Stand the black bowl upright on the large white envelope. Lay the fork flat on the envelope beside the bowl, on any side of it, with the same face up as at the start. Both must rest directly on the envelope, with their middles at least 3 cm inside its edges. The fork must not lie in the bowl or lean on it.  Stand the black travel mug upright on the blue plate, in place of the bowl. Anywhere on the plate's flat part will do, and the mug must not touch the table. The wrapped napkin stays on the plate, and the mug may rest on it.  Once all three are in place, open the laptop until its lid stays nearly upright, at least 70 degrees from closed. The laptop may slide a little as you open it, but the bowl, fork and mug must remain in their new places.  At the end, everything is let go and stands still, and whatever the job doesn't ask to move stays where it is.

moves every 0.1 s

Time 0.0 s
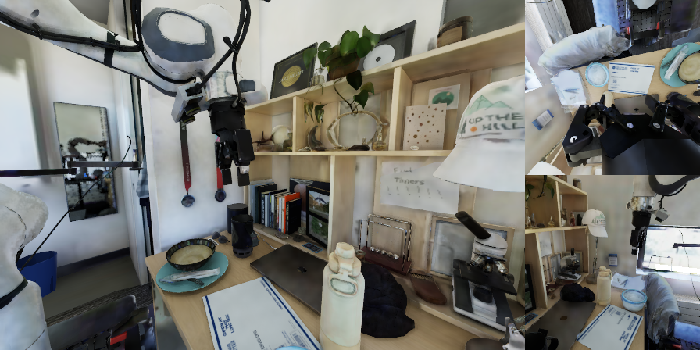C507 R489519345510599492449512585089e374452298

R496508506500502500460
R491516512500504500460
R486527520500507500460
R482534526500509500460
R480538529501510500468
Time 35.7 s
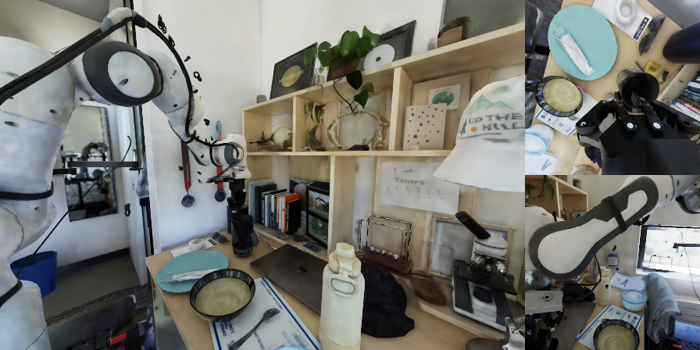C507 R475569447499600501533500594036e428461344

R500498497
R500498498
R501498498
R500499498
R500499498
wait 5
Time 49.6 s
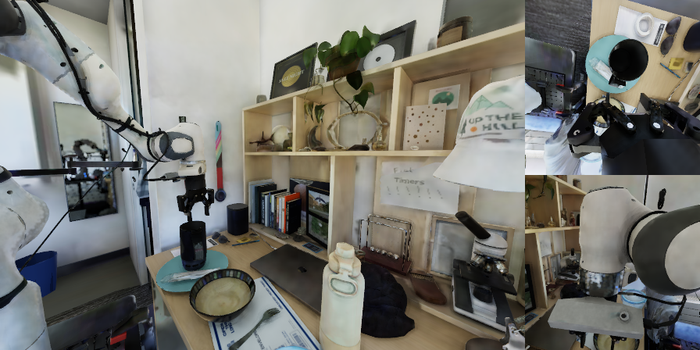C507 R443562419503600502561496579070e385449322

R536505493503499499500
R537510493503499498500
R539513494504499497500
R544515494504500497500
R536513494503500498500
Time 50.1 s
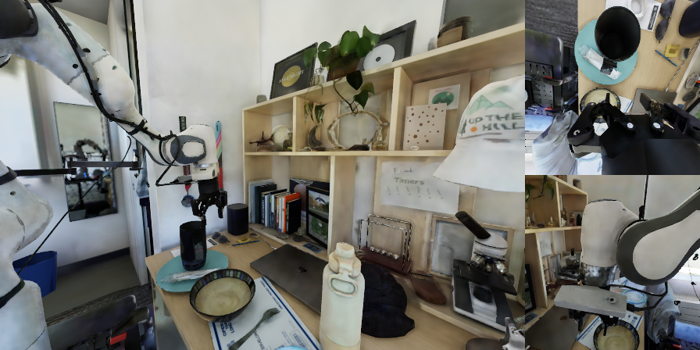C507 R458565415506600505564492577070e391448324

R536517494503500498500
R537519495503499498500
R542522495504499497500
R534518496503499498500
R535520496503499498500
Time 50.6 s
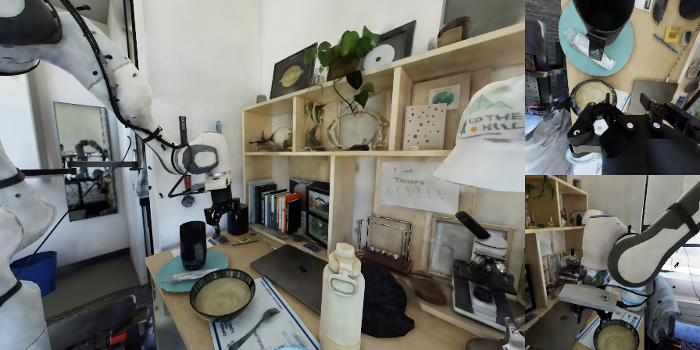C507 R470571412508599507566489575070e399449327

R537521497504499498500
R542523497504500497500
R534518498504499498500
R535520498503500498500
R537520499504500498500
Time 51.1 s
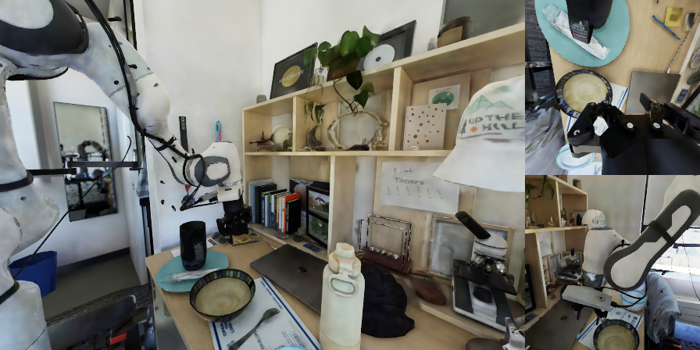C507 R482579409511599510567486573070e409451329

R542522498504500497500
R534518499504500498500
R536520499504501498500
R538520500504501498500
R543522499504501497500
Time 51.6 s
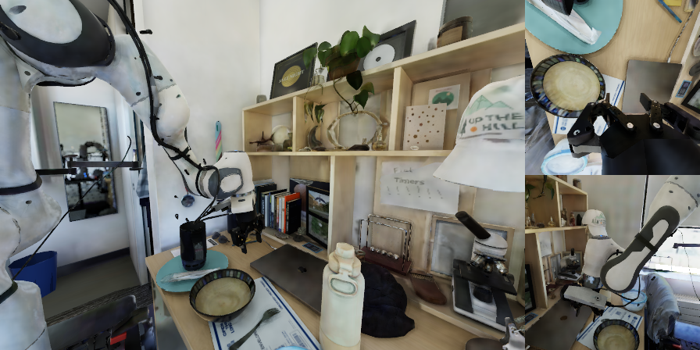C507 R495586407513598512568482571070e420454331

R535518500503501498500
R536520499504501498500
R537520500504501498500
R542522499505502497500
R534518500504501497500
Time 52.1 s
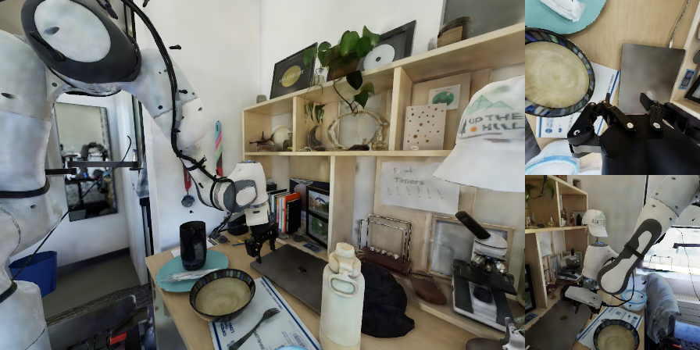C507 R508593404515598514569479569070e431459333

R533524501504501498500
R531528502503500498500
R532531502504500498500
R527527503503500498500
R520527505503500498500
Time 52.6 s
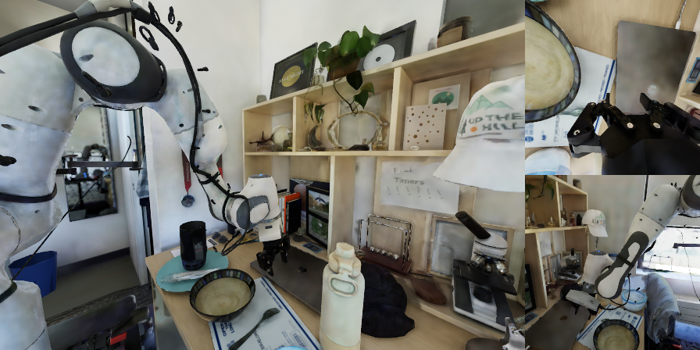C507 R517604402517597516571477567070e441466335

R514524507502499498500
R510522509502499498500
R508519509502499498500
R507515509502499498500
R506512508
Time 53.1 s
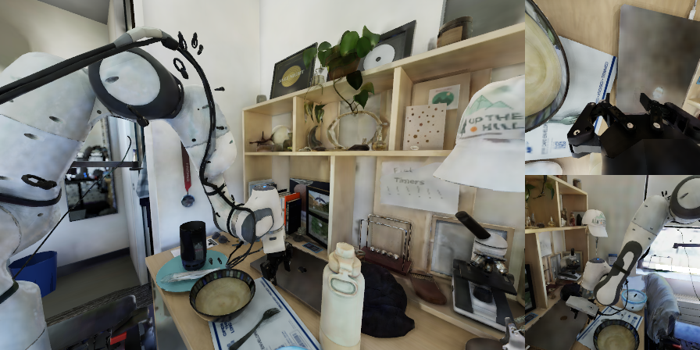C507 R520612403517597516570477567070e446471338

R506509507
R505508506
R505507506
R505508506
R505505506
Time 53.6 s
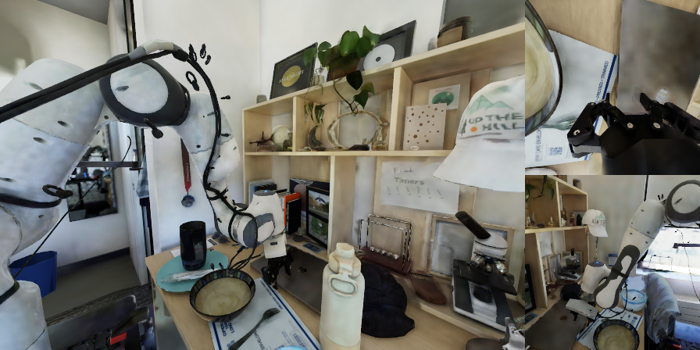C507 R521616403517597516570477568070e448473340

R504503506
R504500506
R503498506
R503497505
R502498505
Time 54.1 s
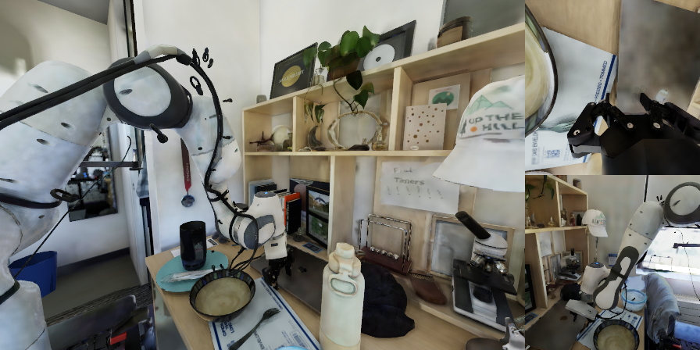C507 R521616404517597517570476568070e449474340

R502498504
R501499502
hold
hold
hold
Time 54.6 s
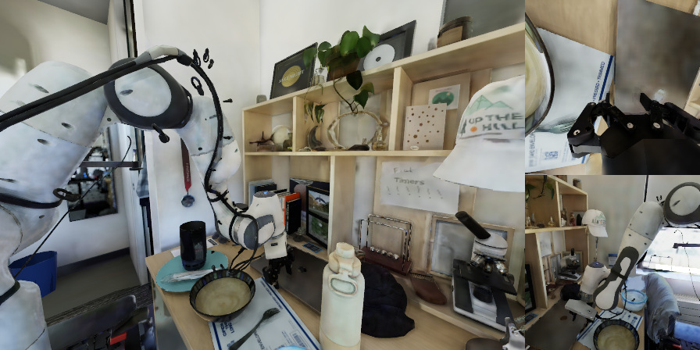C507 R522616405518597518570475567070e449475340

hold
R502500503
R504500505
R506500507
R508501508
R507501507
R507502507
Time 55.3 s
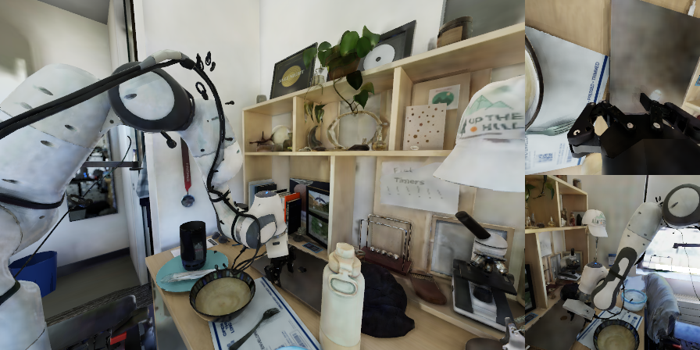C507 R524616407519596518569474567071e449475341

R507502507499501501500
R508501508
R508501508
R507501508
R507501508
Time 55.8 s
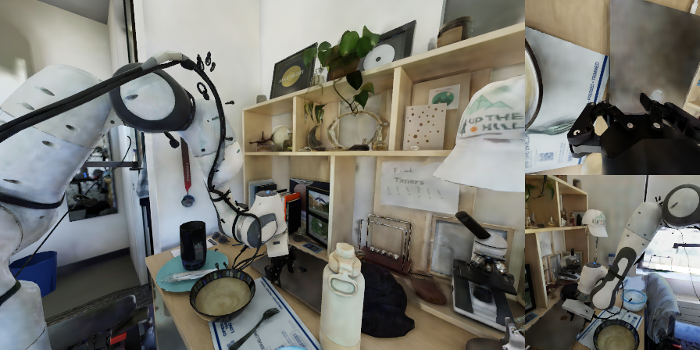C507 R524616407518597517570475567071e449476341

R507501508
R507501508
R507501508
R507501508
R507501508
R509498510
R512495512
R513489513
R514484515
R516478515
R517473516
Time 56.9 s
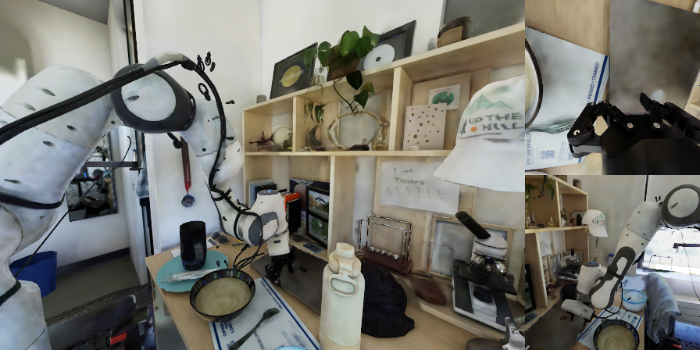C507 R524616407517597515570477568071e449476342

R518467517503501498500
R519461518504501498500
R520453519504501498500
R521446520504500497500
R520440519505500497500
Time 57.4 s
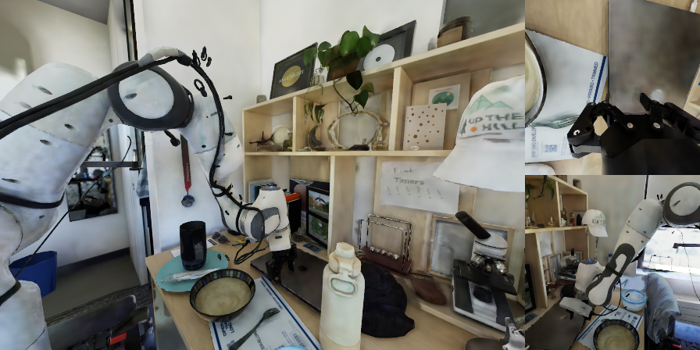C507 R524613407515598513571480567071e448474341

R518438519505500496500
R508451509505499496500
R498465499505499496500
R497474498505499497500
R491488493506499496500
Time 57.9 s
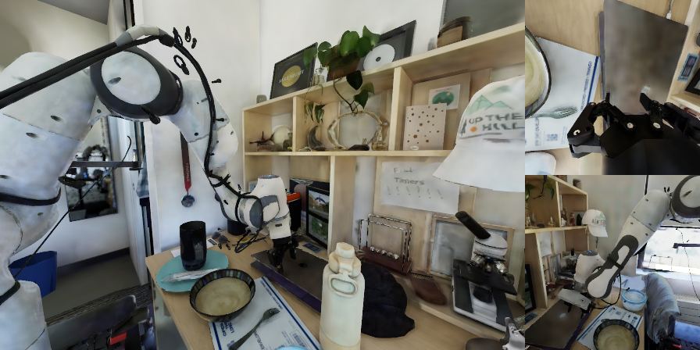C507 R526603409520597516571475566070e444470339

R483501486506499497500
R479508484505499497500
R482511484505499497500
R488510488505499496500
R492508492505498495500
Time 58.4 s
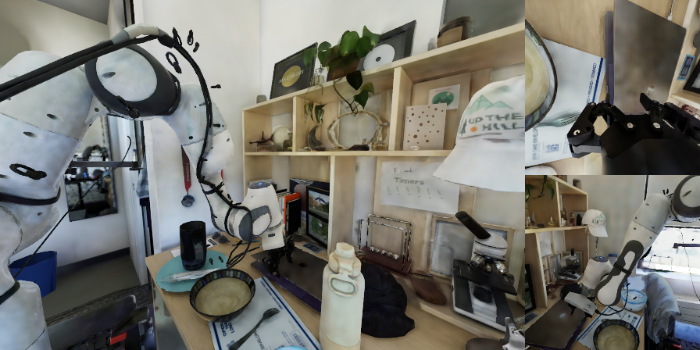C507 R523607406525594523570466563070e444470339

R494509494504498496500
R495509495503498496500
R496510497502498496500
R497510497502497496500
R497509497502498496500
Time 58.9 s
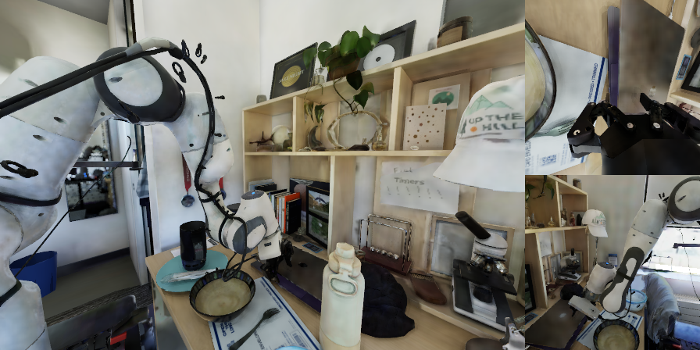C507 R522610406529591528568460561070e446472340

R497506497501498497500
R497503496
R497501496
R497499496
R497499496
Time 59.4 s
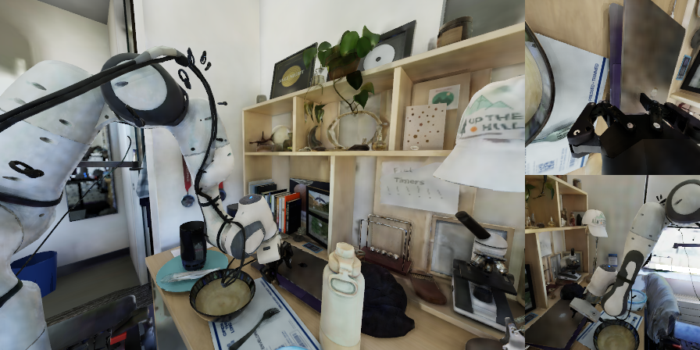C507 R522612406531591529567458561070e447473342

R497499496
R497498497
R498498498
R499497498
R499497499
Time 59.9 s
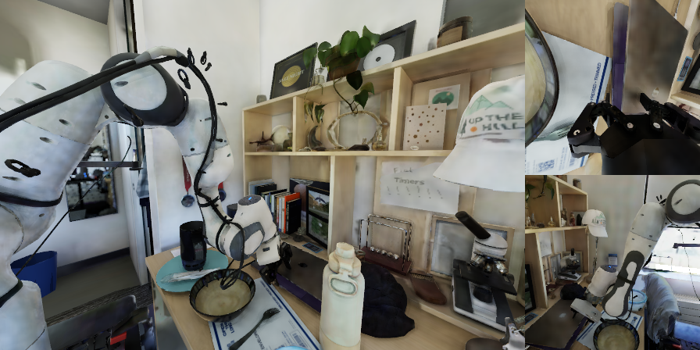C507 R522612405531591529565458563070e447473341

R499497499
R499497499
R500498499
hold
hold
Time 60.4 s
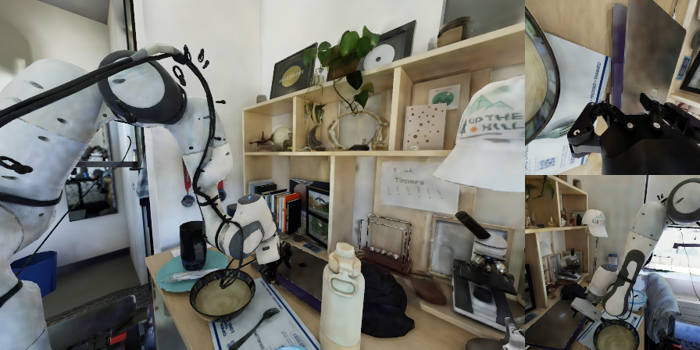C507 R522611405531590529566457562070e446472341

hold
hold
R503500504501500499500
R508499508503500498500
R512498512504500496500
R516498515505500495500
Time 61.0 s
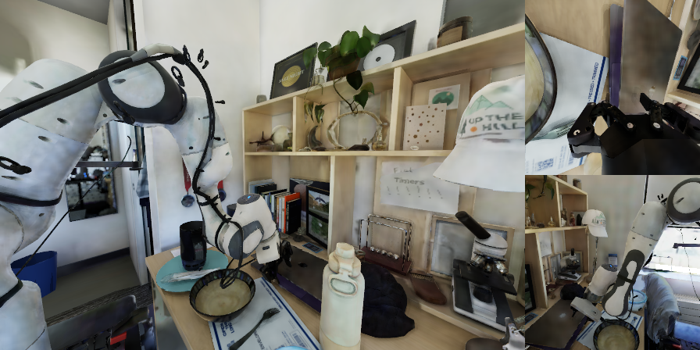C507 R523610406533589531565455561070e446472341

R516496515505500495500
R516494514505500495500
R514491511505500495500
R513488509505500495500
R512478509505500495500
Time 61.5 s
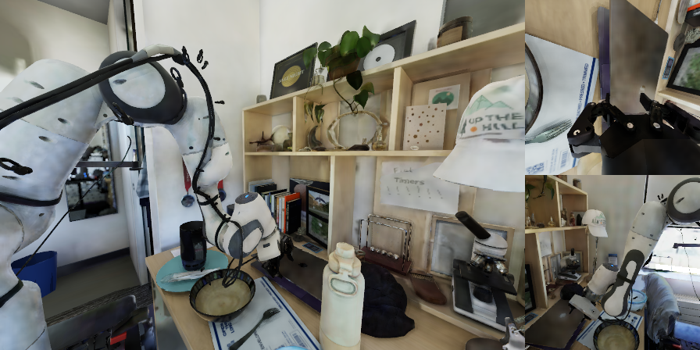C507 R525606409537586534563450559070e445472341

R514466510505500495500
R518451514506500493500
R522436518508500492500
R527428523508499492500
R531425527508499492500
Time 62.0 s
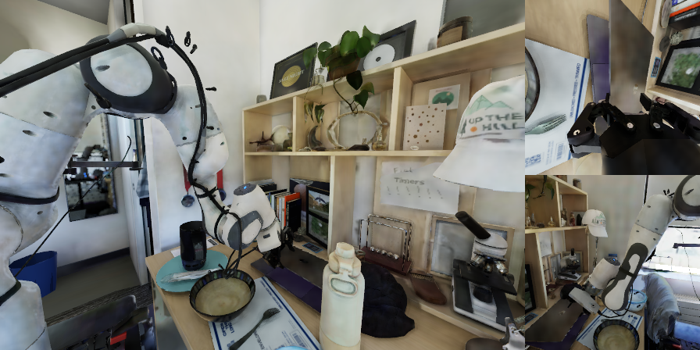C507 R527596411540584538561445557071e442468338

R529440524506499493500
R532443527505499494500
R534446529504500495500
R539445534504500496500
R544442538504500496500
